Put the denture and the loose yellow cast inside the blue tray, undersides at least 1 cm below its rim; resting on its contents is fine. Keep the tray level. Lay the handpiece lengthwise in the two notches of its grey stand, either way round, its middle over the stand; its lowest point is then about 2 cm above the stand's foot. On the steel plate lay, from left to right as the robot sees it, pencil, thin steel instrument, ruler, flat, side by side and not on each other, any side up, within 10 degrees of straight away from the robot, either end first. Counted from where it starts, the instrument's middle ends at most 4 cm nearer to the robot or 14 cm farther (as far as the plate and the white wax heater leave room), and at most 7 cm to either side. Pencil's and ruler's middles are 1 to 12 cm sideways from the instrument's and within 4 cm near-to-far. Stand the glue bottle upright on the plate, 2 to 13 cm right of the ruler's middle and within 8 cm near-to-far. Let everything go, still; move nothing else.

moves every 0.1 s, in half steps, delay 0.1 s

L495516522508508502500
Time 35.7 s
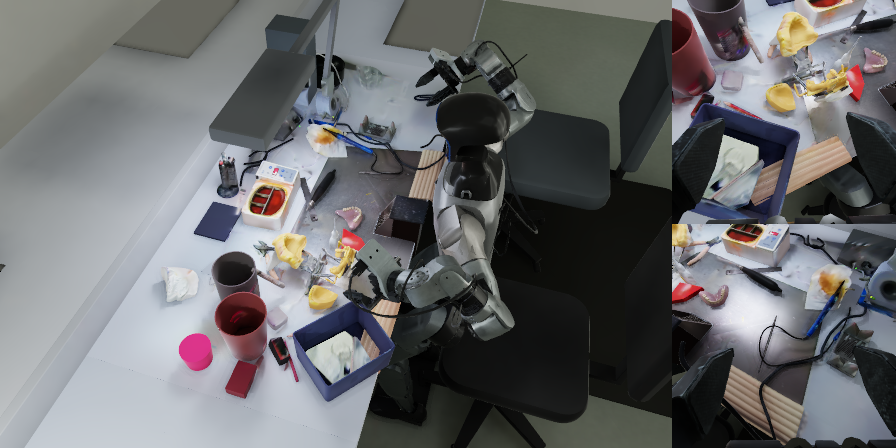C549 R559722561422559482479503598083e618711535 L514726414442561553564495576082e575718385

L492530547517514506500
L491544567523520507491
L491550576523524507491
L493544568520522505494
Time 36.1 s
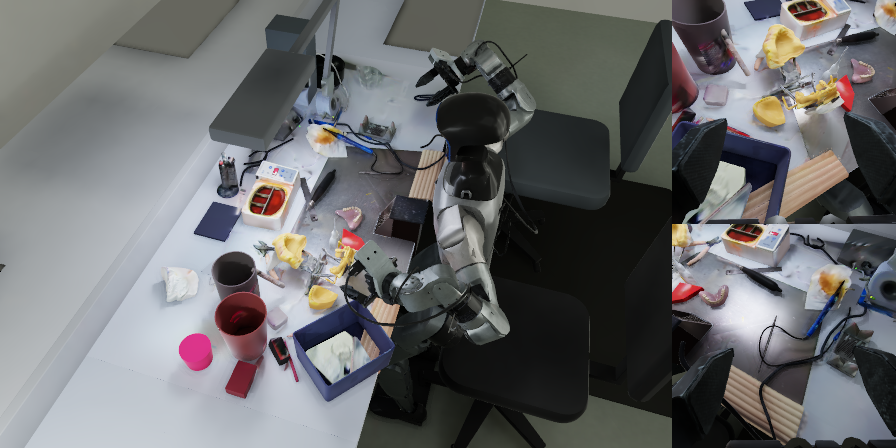C549 R559722561422559482479503598083e618711535 L512731422443553563570490571077e575724386

L492540570515524505494
L488538572513522504495
L487538579515524505500
L489532584512524504500
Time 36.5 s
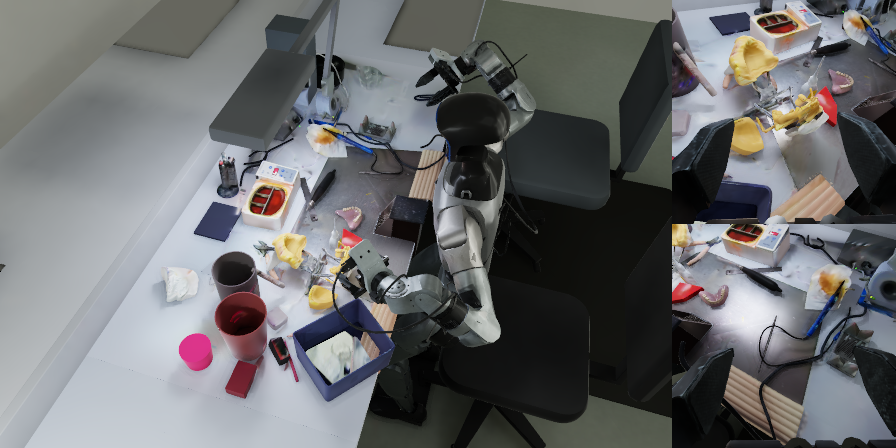C549 R559722561422559482479503598083e618711535 L510737434450542576579485560069e572731388

L488528586507526504500e453510503
L489524589503526504500e444502501
L495516560501518503500
L494510557497516501500
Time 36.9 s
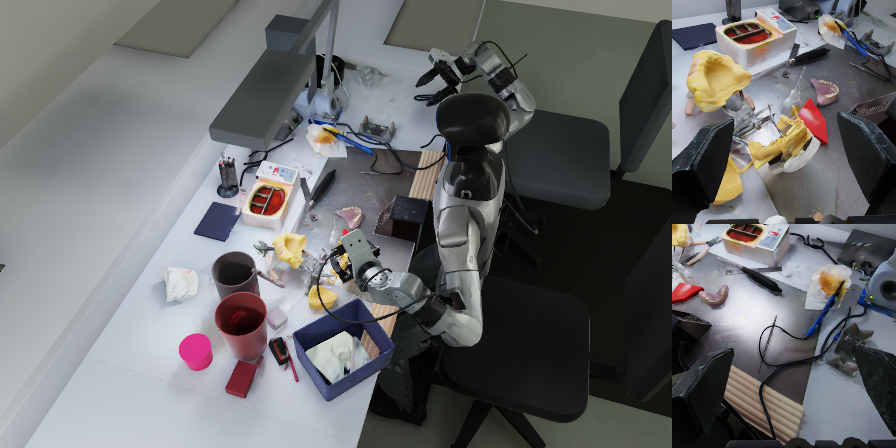C549 R559722561422559482479503598083e618711535 L507741448460537584586484548069e563734389

L491506567493520501500
L487504583491524500500
L496512556494516495500
L495518554487516491500
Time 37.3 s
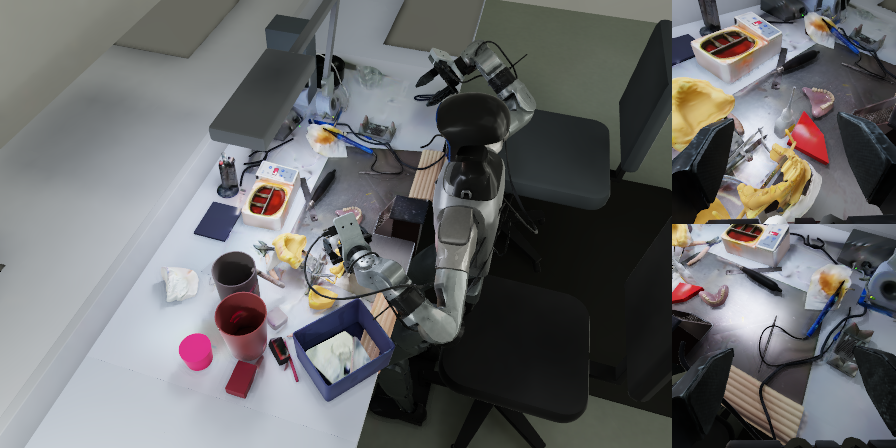C549 R559722561422559482479503598083e618711535 L505741458467538586591488540069e553734390

L489514562479518492500
L486510564476520495500
L489526557469516487500
L483528556461516485500
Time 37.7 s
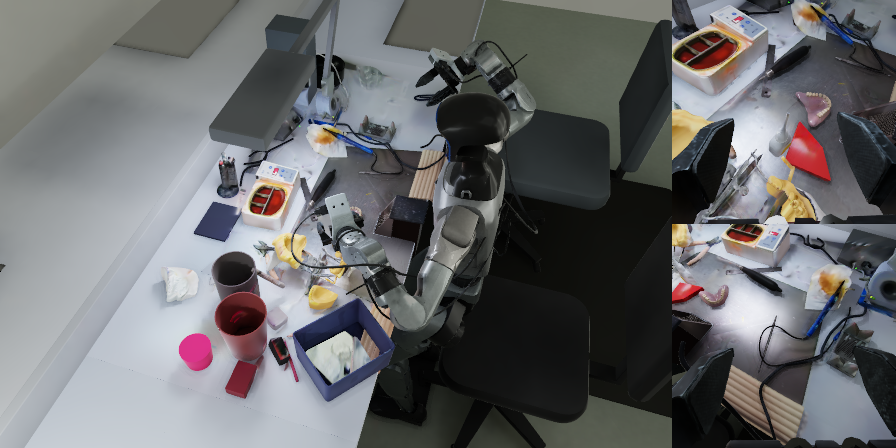C549 R559722561422559482479503598083e618711535 L502742470478548585595490530069e536729397

L482524558456518485500
L481532546453514483500
L478532536452510485500
L476524535453510487500
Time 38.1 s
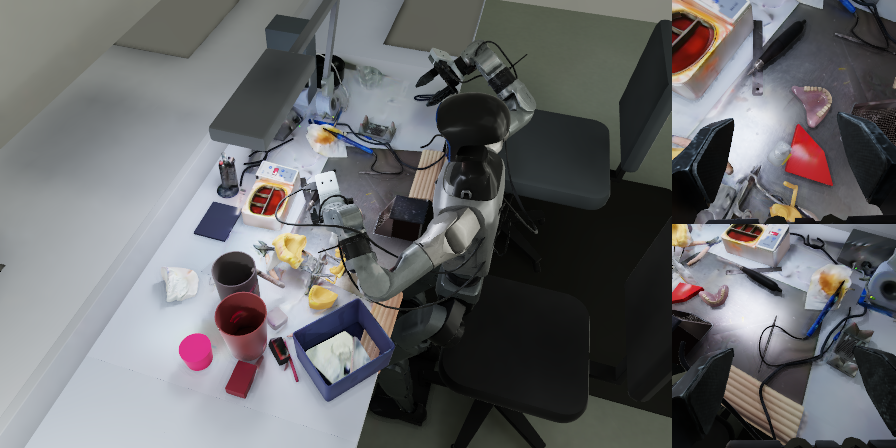C549 R559722561422559482479503598083e618711535 L499744481492567574597488522069e521723412

L476520535454510490500
L478520534453508492500
L487524534453506492500
L495526533454504493500
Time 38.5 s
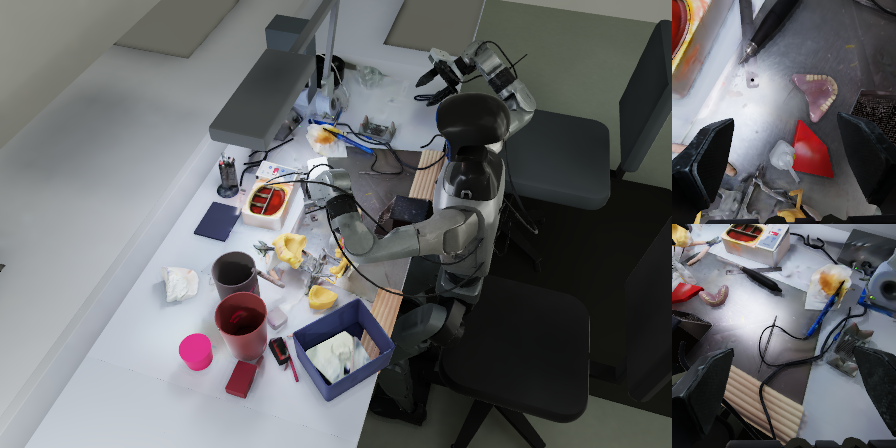C549 R559722561422559482479503598083e618711535 L497748489503584553598486517069e515713430

L511536532456500494500
L524540532457498496500
L519524521470496501500e520478568
L521520513478492504500
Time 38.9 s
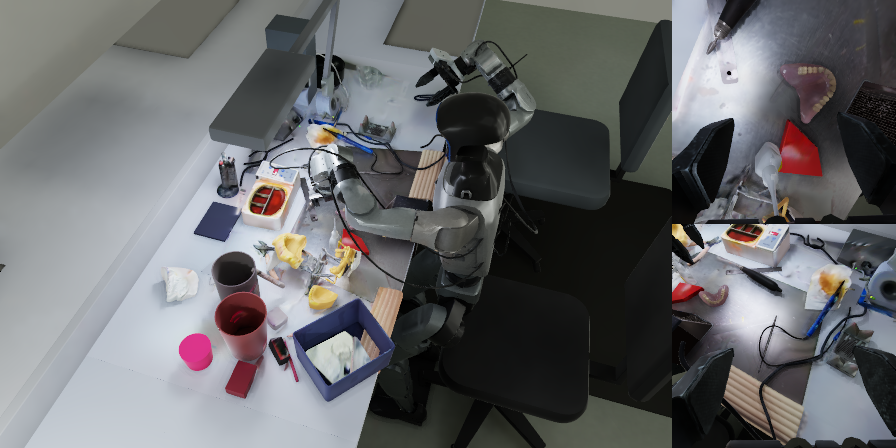C549 R559722561422559482479503598083e618711535 L502757495511595530597484518069e516709447

L529522510483492503500
L545526518484496501500
L535516515487494503500
L519504512494496504500
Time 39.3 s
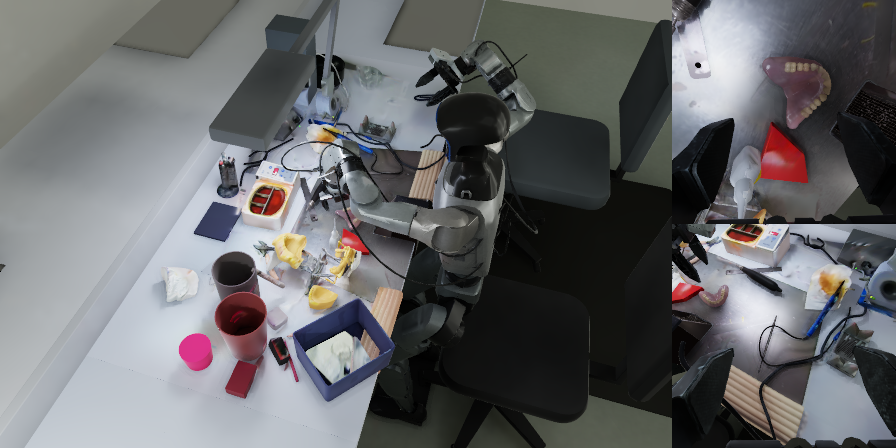C549 R559722561422559482479503598083e618711535 L508763497510598518596486523069e519710455

L515500510494498504500
L513500511496500504500
L517502511495500502500
L509498509
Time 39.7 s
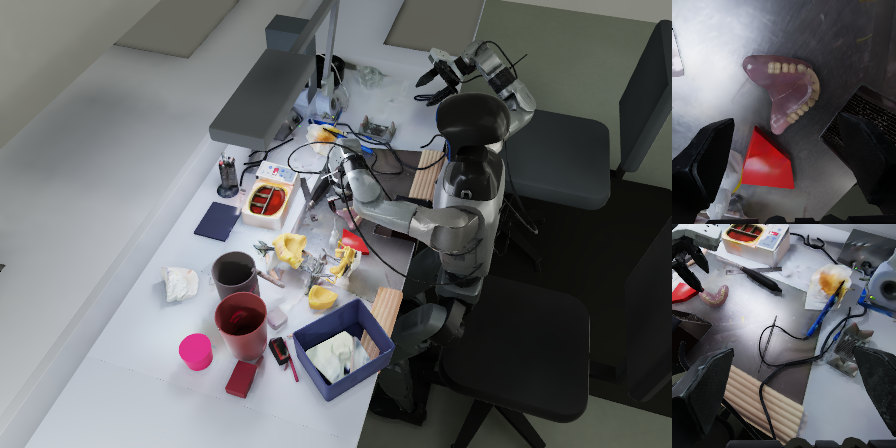C549 R559722561422559482479503598083e618711535 L511766498510598514596486526069e520712458

L510498507496500504500
L507498508496500504500e508482511
L510498507
L504496509497500505500
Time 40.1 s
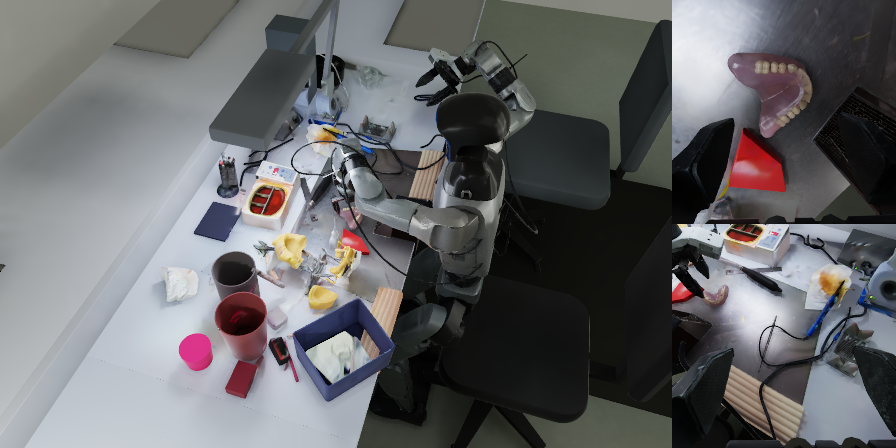C549 R559722561422559482479503598083e618711535 L514768499511599511595487528069e522712460

L504494509
L501492507
L498488504
L498488504
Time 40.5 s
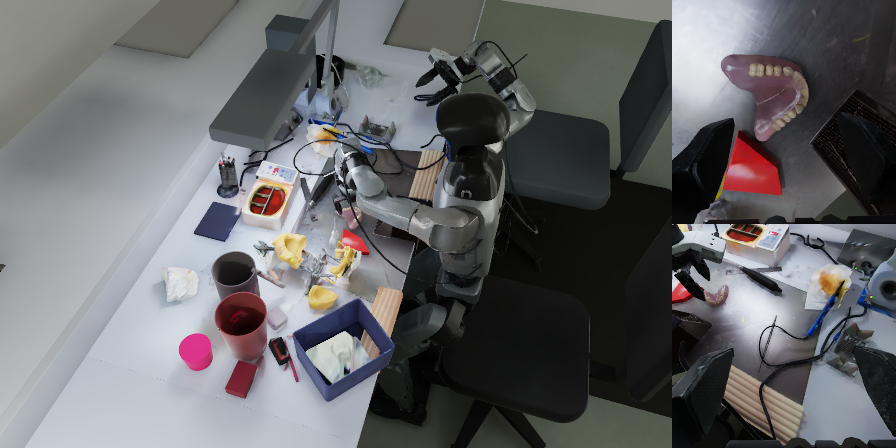C549 R559722561422559482479503598083e618711535 L515769499510599510595488528069e522712461

L497488505e501482503
L496488504e501480503
L495492502
L497496501
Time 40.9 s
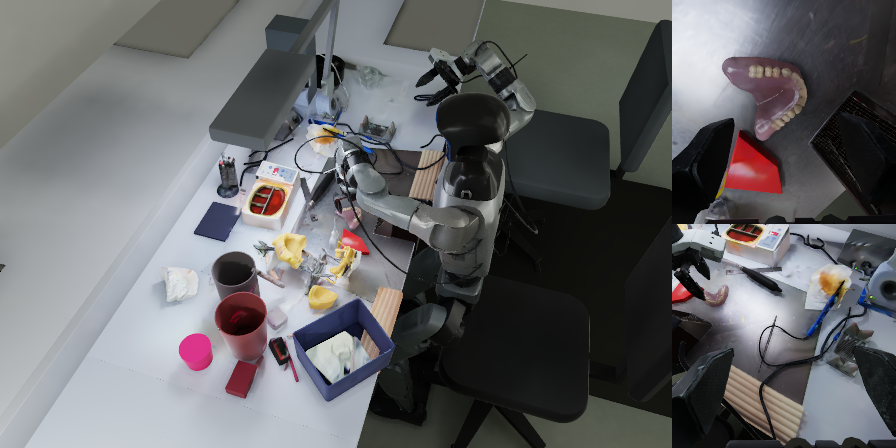C549 R559722561422559482479503598083e618711535 L515768500509599510595489528069e522711461

L497496501
L497496501
hold
hold
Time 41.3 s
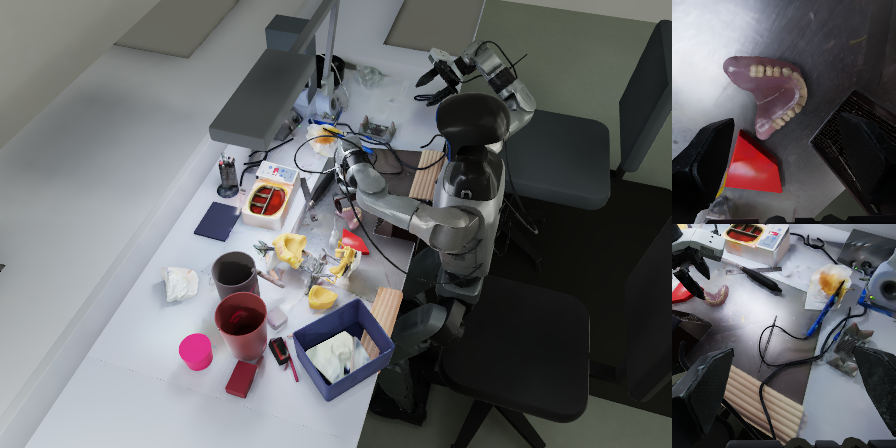C549 R559722561422559482479503598083e618711535 L515768500509599510595489528069e522710461

hold
hold
L499508502499488497500
L500518504499478497500
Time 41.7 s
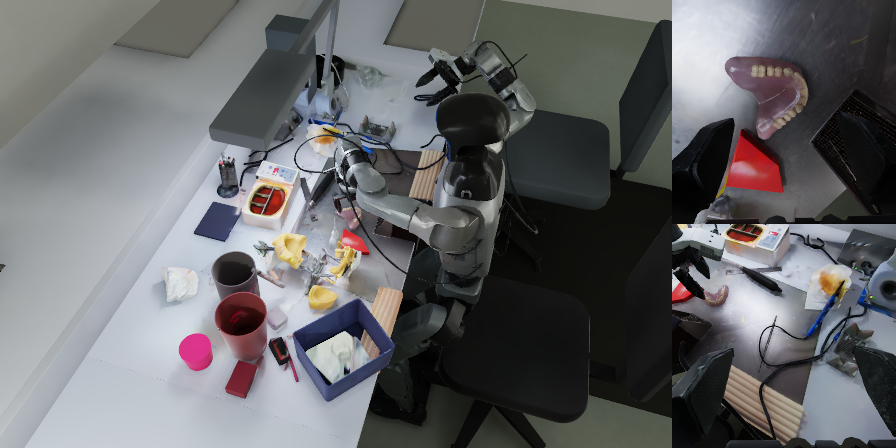C549 R559722561422559482479503598083e618711535 L514768500508599510595489528069e522711461

L501532507500466496500
L505540507501464494500
L509540509500476496500
L509538509502488496500
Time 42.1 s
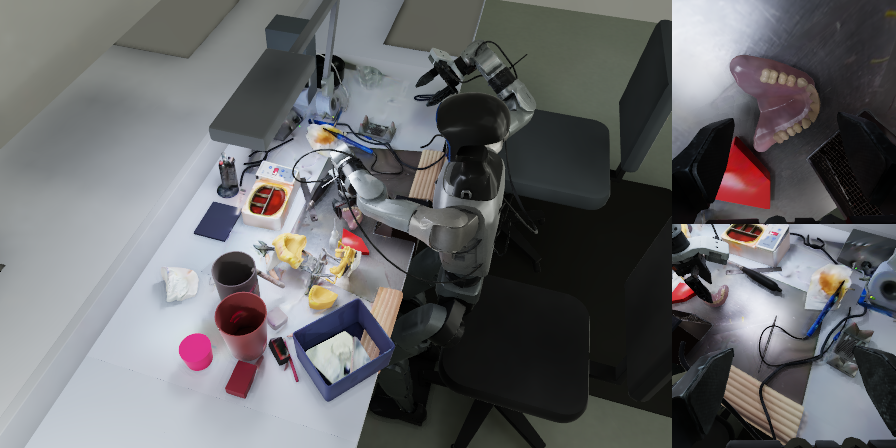C549 R559722561422559482479503598083e618711535 L514773500507599511589489545069e523715462

L508530506
L504522502
L504512502500502500495
L506508501498502499495
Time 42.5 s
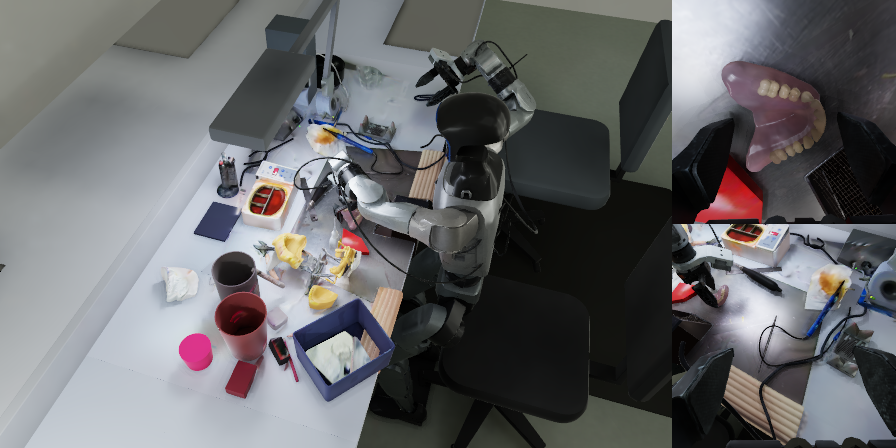C549 R559722561422559482479503598083e618711535 L514777501507599512587488548068e523718462

L507506499
L505504498
L505504498
L507504499
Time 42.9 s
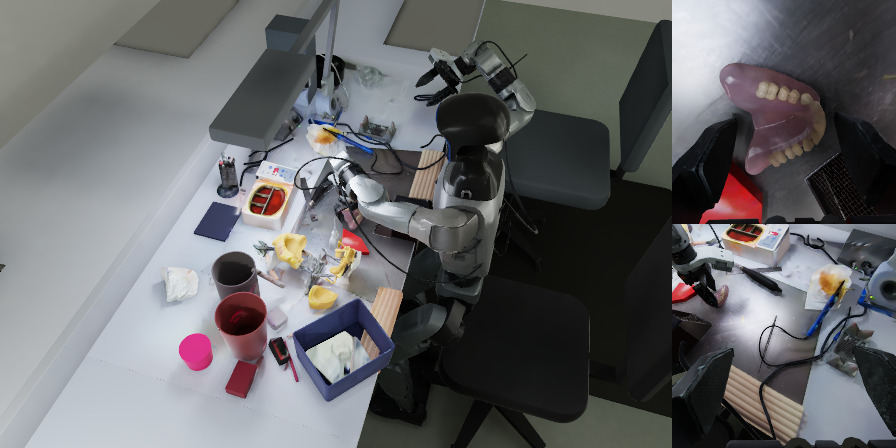C549 R559722561422559482479503598083e618711535 L514778501507599511587488548065e524718462

L506504501501502498460
L506502501501502498460
L506502501501502498460
L504502500501500498460
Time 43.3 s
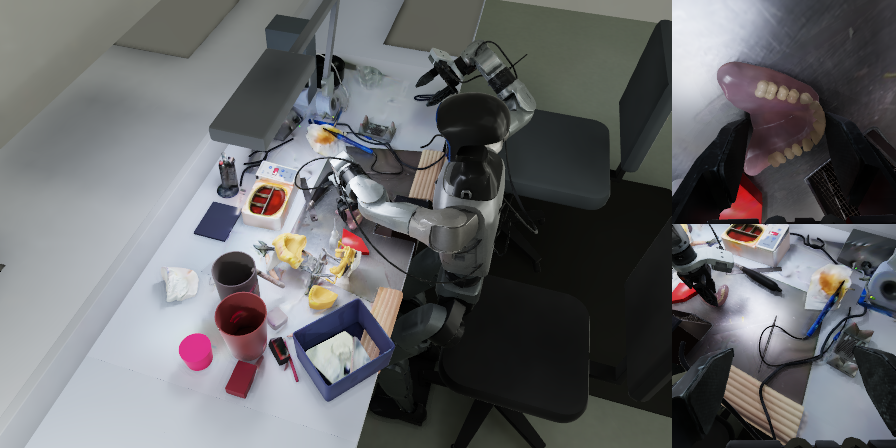C549 R559722561422559482479503598083e618711535 L514778501507599511587489547049e524718462

L502500501501500498460
L502500501501500498460
L501482498
L499462497
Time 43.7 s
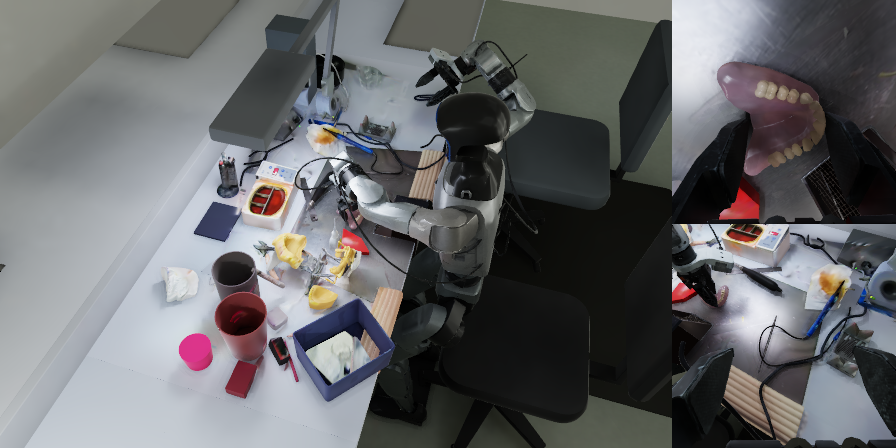C549 R559722561422559482479503598083e618711535 L515778501508599512587487547049e523718462

L500444500
L496434503
L495456502
L496476500
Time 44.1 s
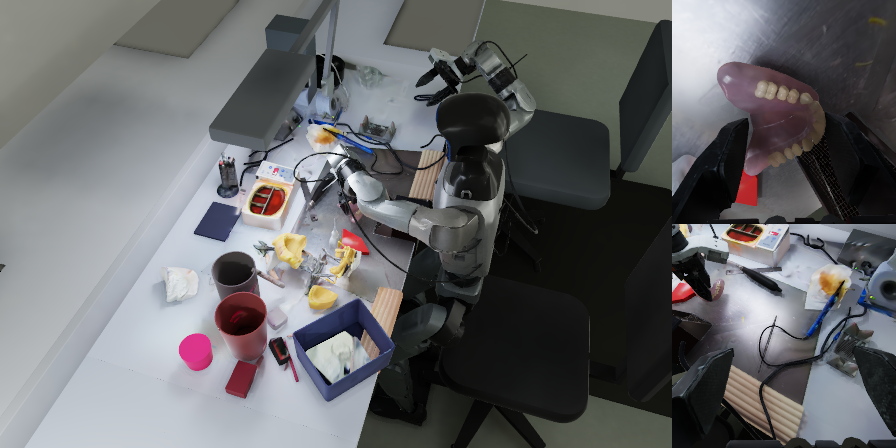C549 R559722561422559482479503598083e618711535 L516770501509599511587487547049e523715462

L493490501
L495492502
L491492500
L491494500
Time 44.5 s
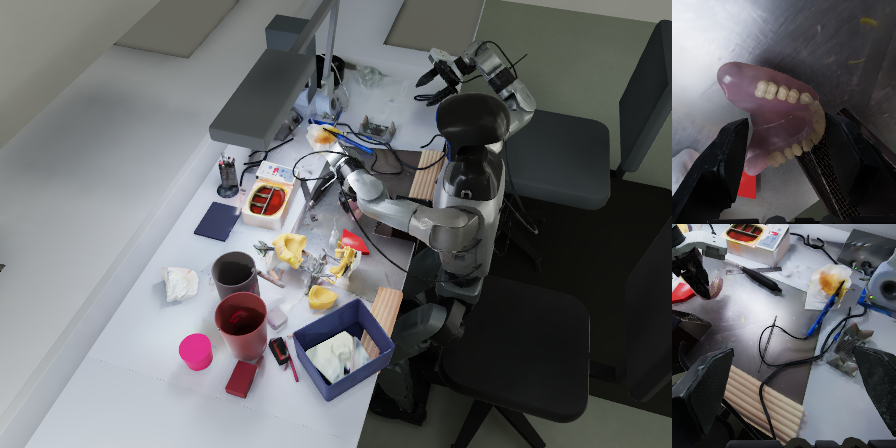C549 R559722561422559482479503598083e618711535 L516769501509599511587487547049e523714462

L495494502
L497496501
L496498498
hold
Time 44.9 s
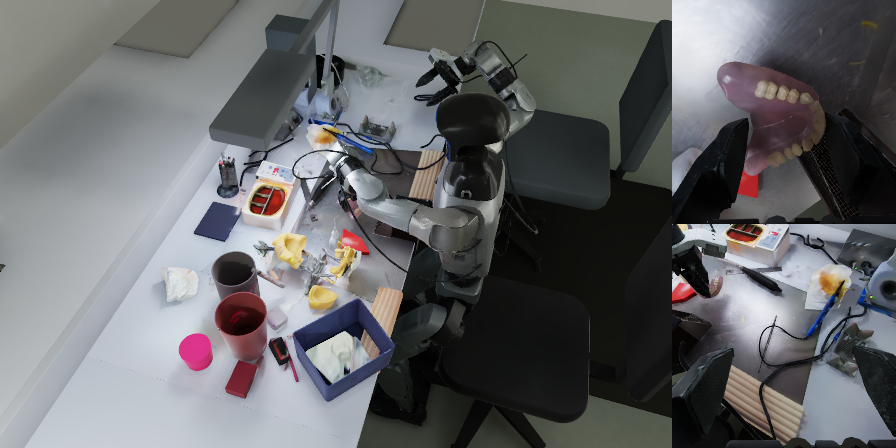C549 R559722561422559482479503598083e618711535 L515768501508599512587487547049e523714462

hold
hold
hold
L505482494501510494490
L509462487504522488490
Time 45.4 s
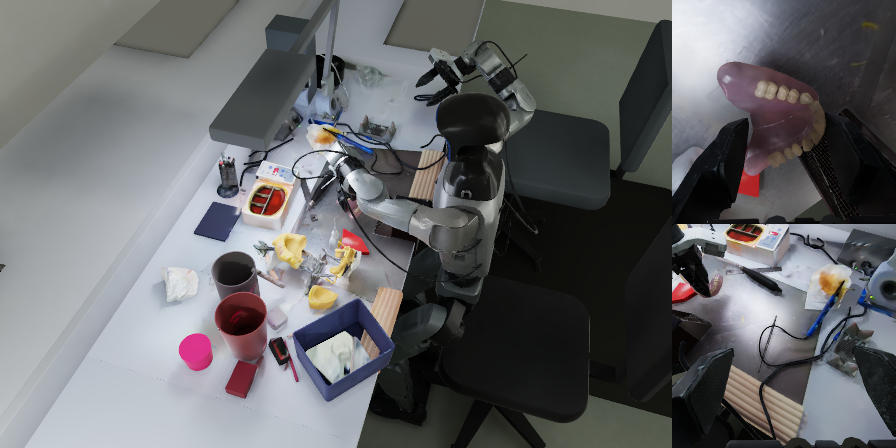C549 R559722561422559482479503598083e618711535 L515767501509599512587486547049e523713461

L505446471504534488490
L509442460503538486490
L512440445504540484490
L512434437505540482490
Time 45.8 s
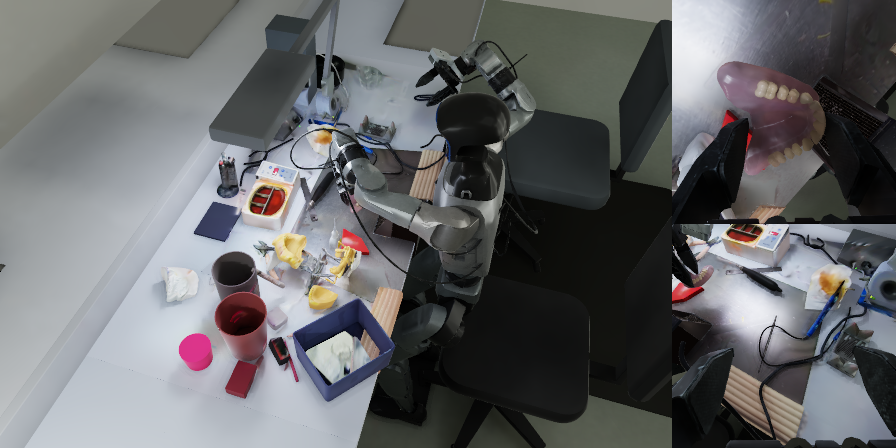C549 R559722561422559482479503598083e618711535 L517758498519597515592477531049e521705458

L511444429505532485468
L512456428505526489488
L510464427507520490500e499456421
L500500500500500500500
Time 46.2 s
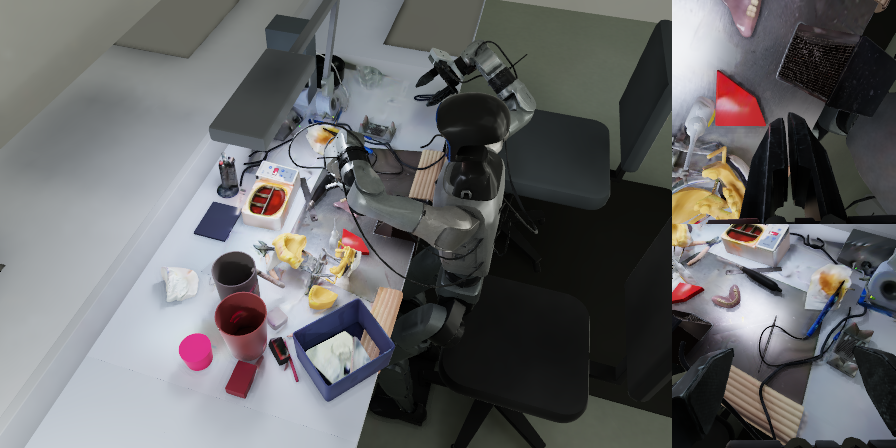C549 R559722561422559482479503598083e618711535 L519747485532594514594467511000e518695445

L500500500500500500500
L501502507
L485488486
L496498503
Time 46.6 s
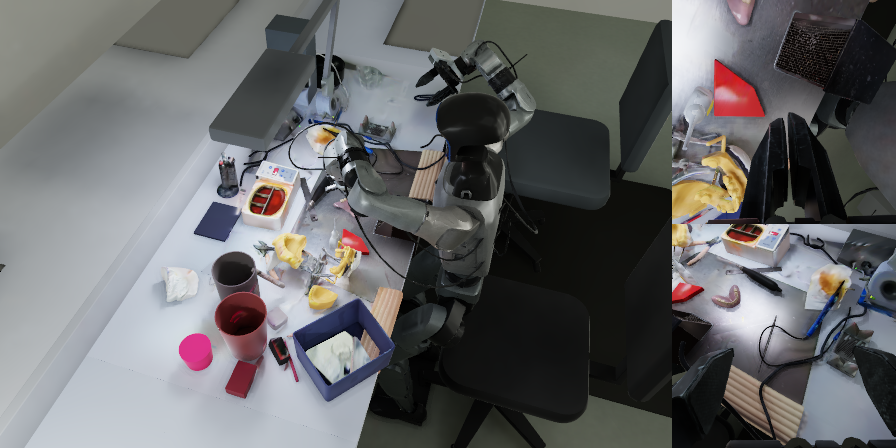C549 R559722561422559482479503598083e618711535 L519746483533593514593466511000e519692442

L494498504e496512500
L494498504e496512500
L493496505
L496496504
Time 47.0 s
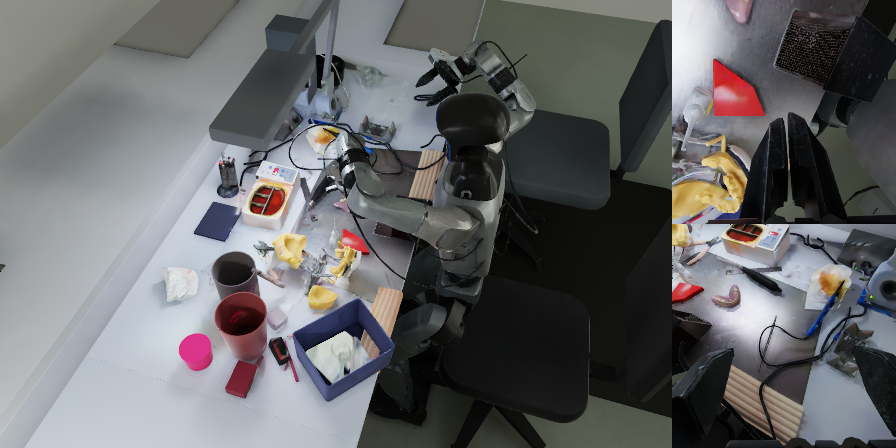C549 R559722561422559482479503598083e618711535 L519746482533593513593466510000e518693442

L496500503
hold
hold
hold
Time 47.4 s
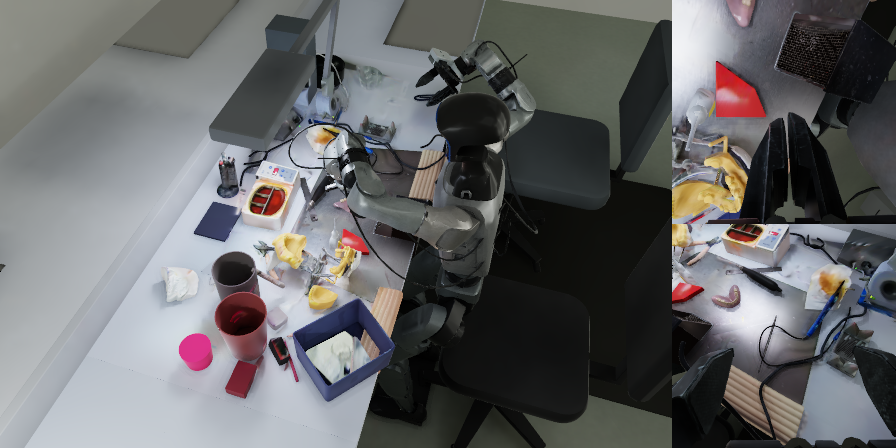C549 R559722561422559482479503598083e618711535 L519745483532594514594466509000e518693442

hold
hold
L483518516501490507514
L466536532502482514514
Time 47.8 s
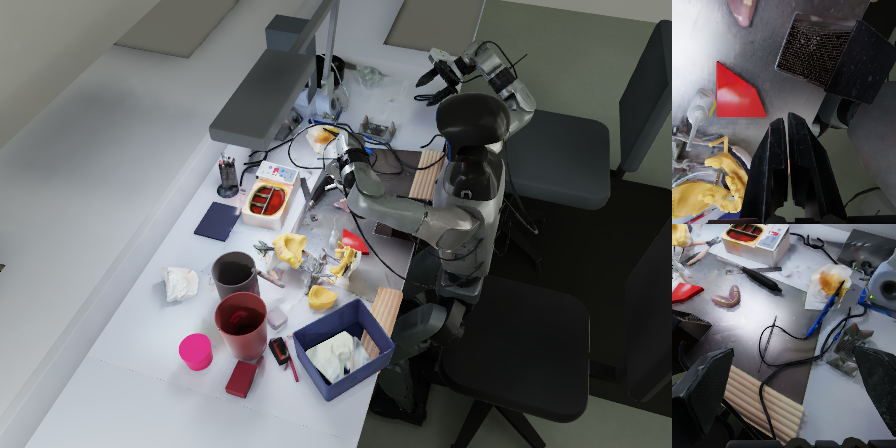C549 R559722561422559482479503598083e618711535 L518746483531594514594467510001e518694443

L457546546503476517529
L451544549504474518520
L458534539504478515511
L457534541504476518519e509514531
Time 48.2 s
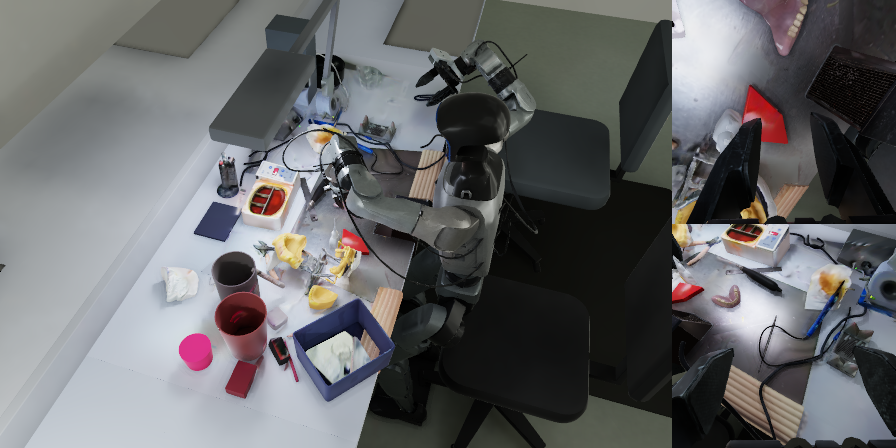C549 R559722561422559482479503598083e618711535 L511755490519597518595477522031e518700449

L456540543504474520518e511518537
L463538537504478515510
L473536545503470517513
L482538549499464520513
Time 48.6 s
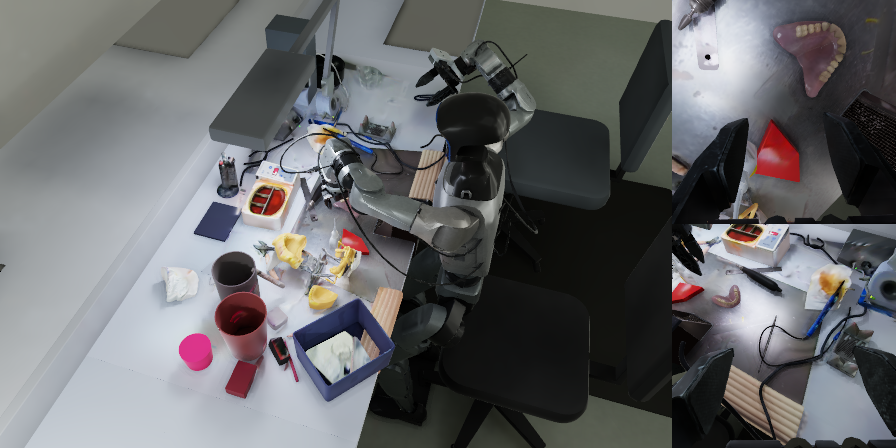C549 R559722561422559482479503598083e618711535 L505762497506598521593487535052e519704455

L497524541501472512507
L510514534500474509505
L517510529498472508500
L531512536500474504500
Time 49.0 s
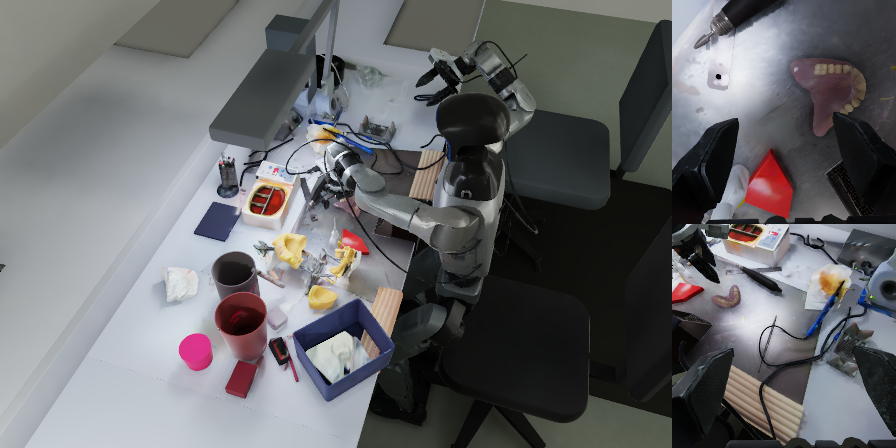C549 R559722561422559482479503598083e618711535 L504767504494598519586496551064e522710460

L522500527501482503500
L516492521502486505500
L518494518500490504500
L523496521501492503500
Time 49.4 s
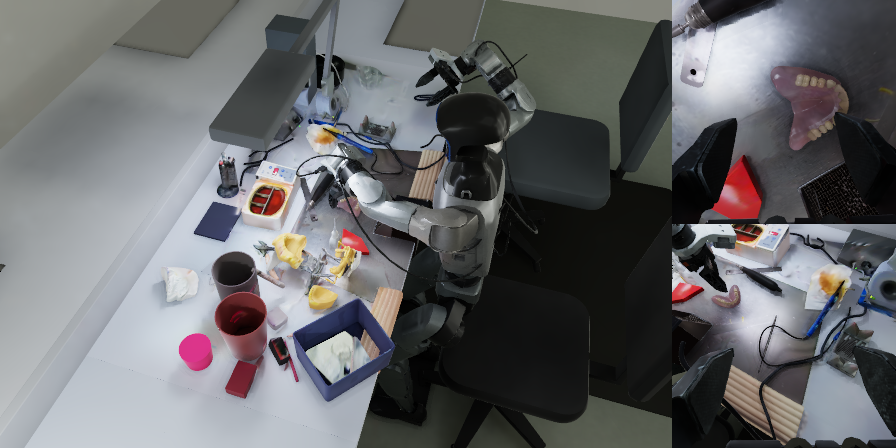C549 R559722561422559482479503598083e618711535 L508769507489598516579499561065e524717463

L515490519502492505500
L516494517503494504500
L515492519503496504500
L515492519503496504500
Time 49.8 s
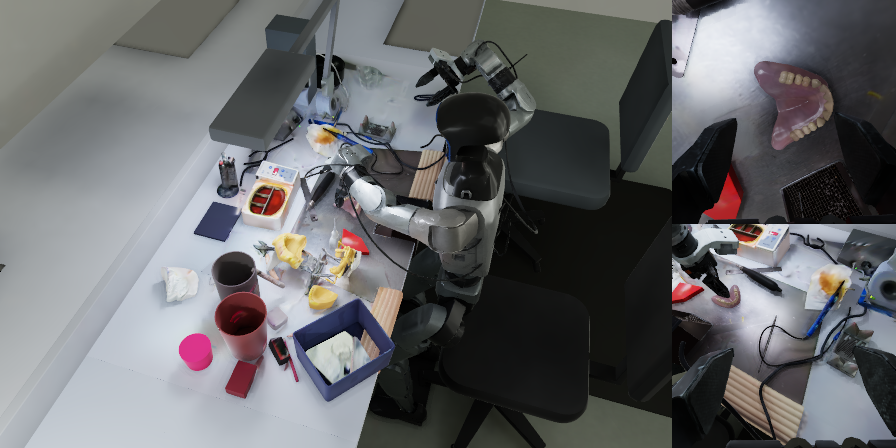C549 R559722561422559482479503598083e618711535 L511770509487598514575500566065e526722464

L516494517503496504500
L512496513
L505492512
L504492511
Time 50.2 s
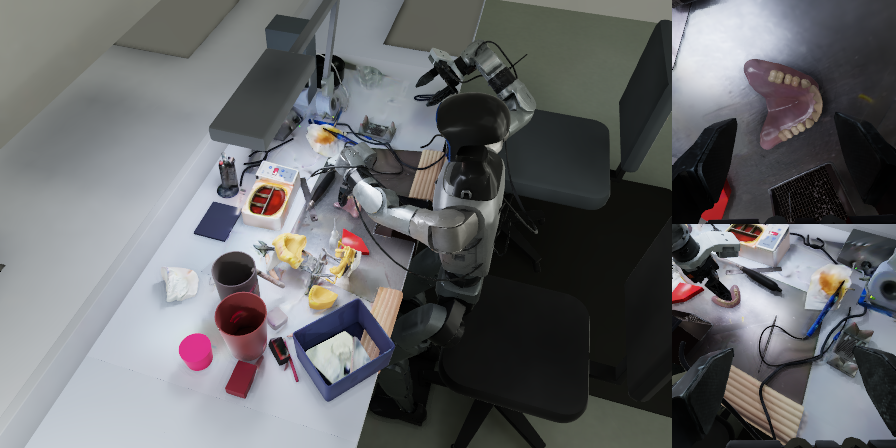C549 R559722561422559482479503598083e618711535 L512770510486598513572501569065e527724465

L504492509
L503492508
L504492509
L505494507
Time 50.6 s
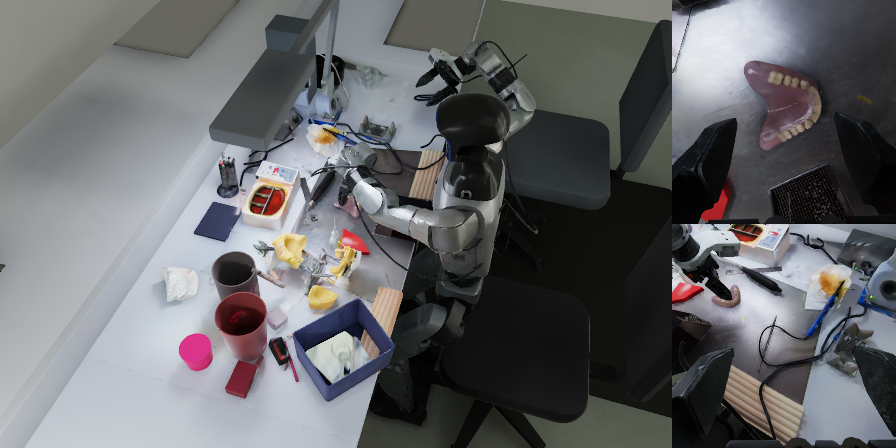C549 R559722561422559482479503598083e618711535 L512770510486598513572501569065e527724465

L504496506
hold
hold
hold
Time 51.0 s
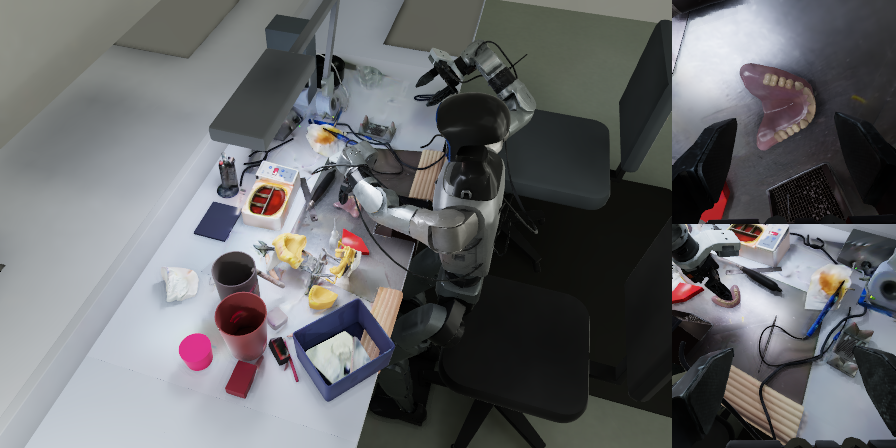C549 R559722561422559482479503598083e618711535 L513769511485598514573501568065e528724465

hold
L498514504498486499500
L498530508497474496500
L497546505496474498500
L494554499497482501500
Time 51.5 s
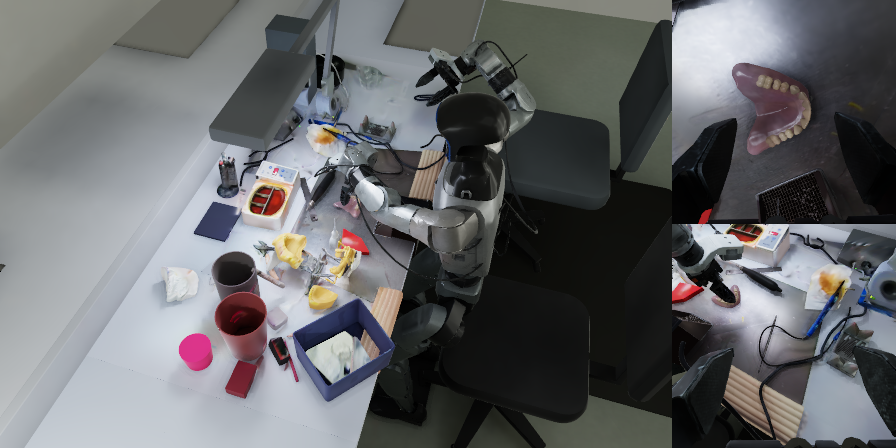C549 R559722561422559482479503598083e618711535 L513772512486598513568500573065e529724466

L493540496499492502500
L495526497
L499516497
L497512496
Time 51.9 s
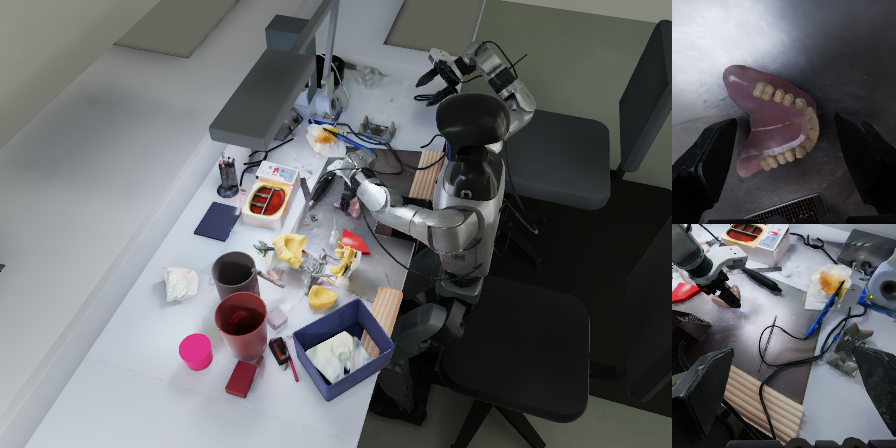C549 R559722561422559482479503598083e618711535 L513778513485598512564501577065e530725467

L499506497
L497504496
Le506504505
L499504497
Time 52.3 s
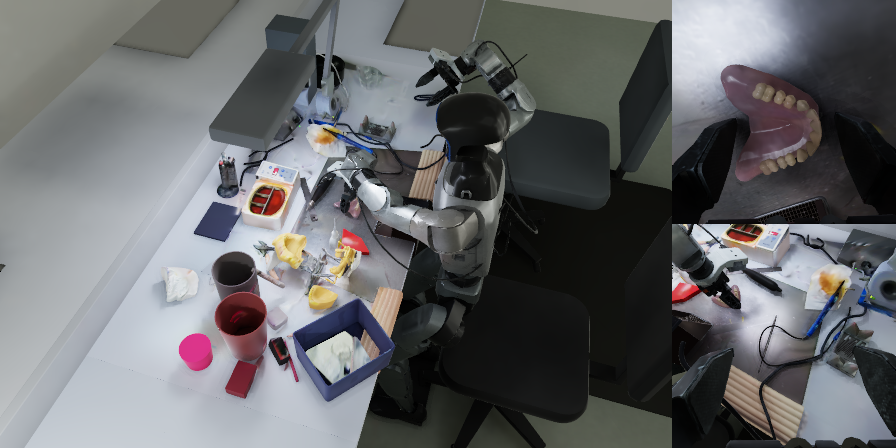C549 R559722561422559482479503598083e618711535 L513778513485598512564500577065e530725467

L500504496498498499460
L498504495498498499460
L499502497498500499460
L499502497498500499460
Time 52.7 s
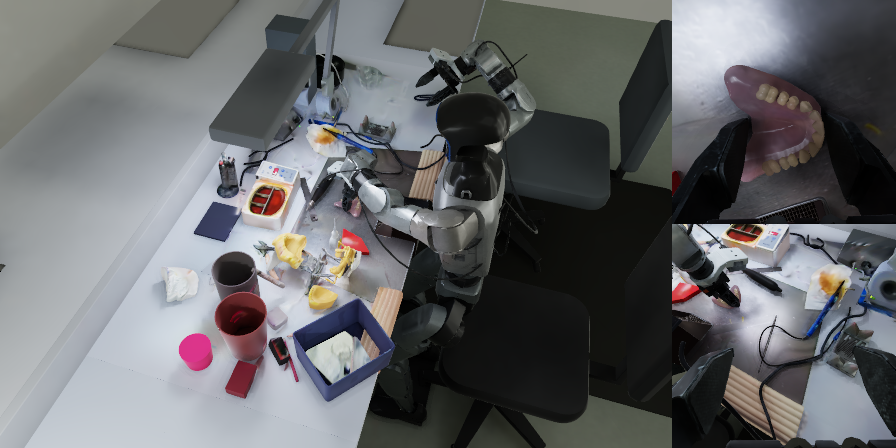C549 R559722561422559482479503598083e618711535 L513779513485598512564500577049e531726467

L499502497497500501460
L501502498500500500460
L501490498500504500490
L503478499500508500490
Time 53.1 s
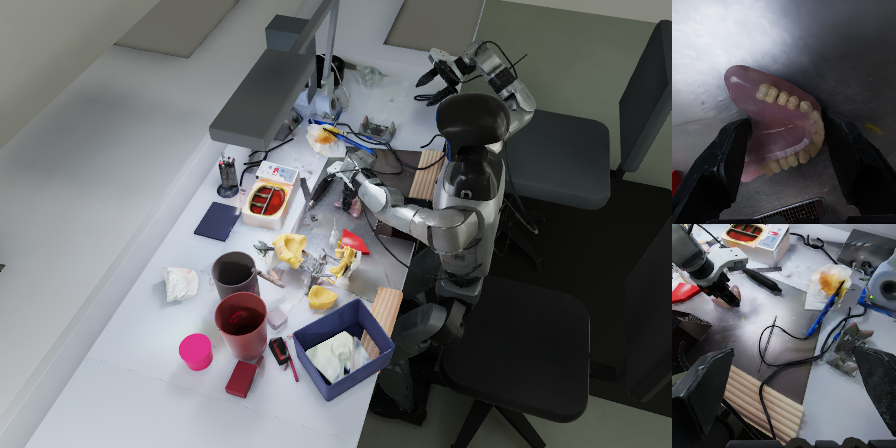C549 R559722561422559482479503598083e618711535 L513779513485598512563500577049e531725468

L503468495500518500490
L504462497503528499490
L503460499503532499490
L505464498503532499490
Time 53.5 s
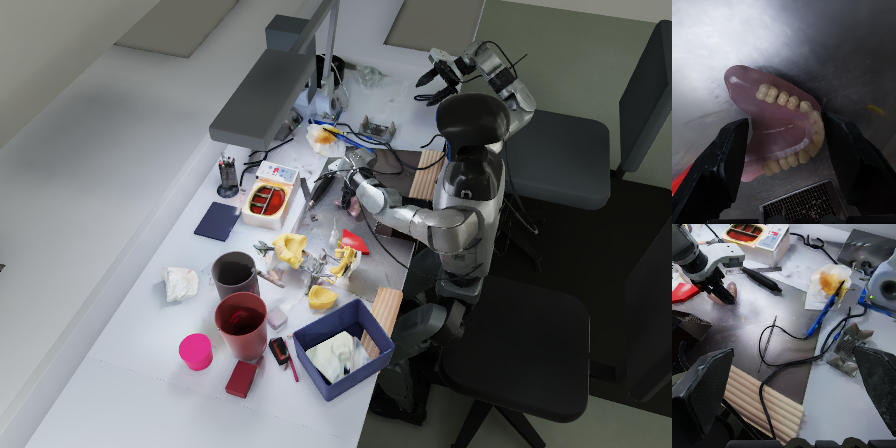C549 R559722561422559482479503598083e618711535 L513775511486598511572502570049e529725467

L504478500503520499490e499490502
L504488502503510499490
L500492504
L500494504
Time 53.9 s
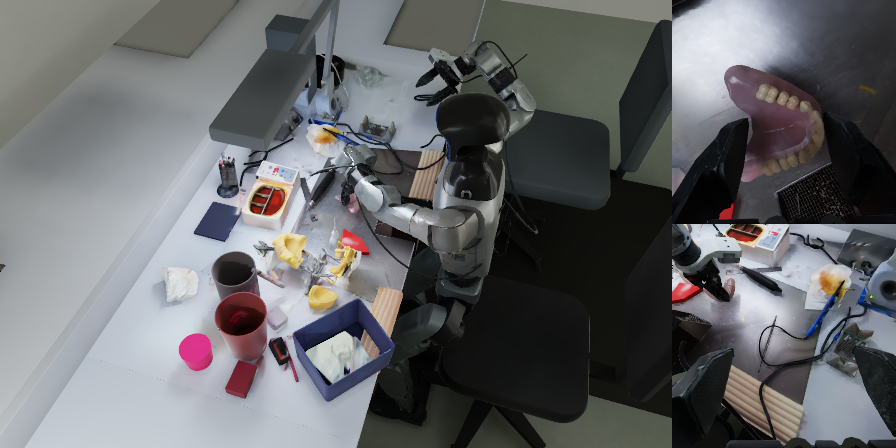C549 R559722561422559482479503598083e618711535 L513772510488598513579502561049e529723467

L502496505
L502496505
L502496505
L503496504
